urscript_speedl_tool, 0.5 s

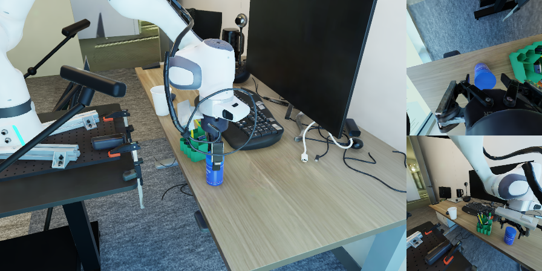R 29 524 721, -1 100 0, -11 0 99, 89. Camera 599, 0 52 85, 100 0 0

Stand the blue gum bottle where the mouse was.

speedl(in_tool([-0.001, -0.001, 0.001, 0.00, 0.00, 0.00]), a=5)
rq_move(0)
